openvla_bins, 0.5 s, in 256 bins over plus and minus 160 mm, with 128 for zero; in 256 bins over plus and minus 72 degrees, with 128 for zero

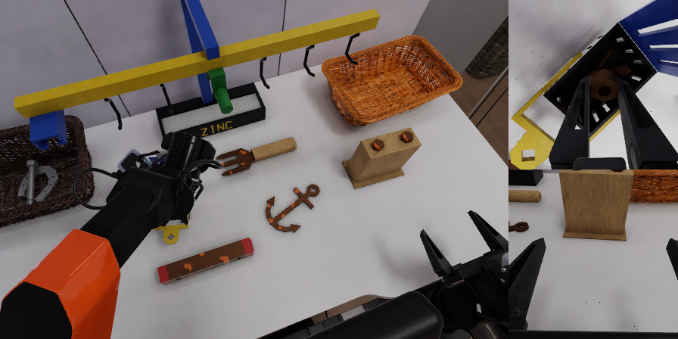R 345 100 561, -34 -80 49, 94 -31 15, 97. L -167 47 643, -26 2 96, 62 -76 19, 22. Camera 655, 0 -46 -89

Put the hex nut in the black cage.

128 128 128 128 128 128 255 127 132 138 128 128 128 0
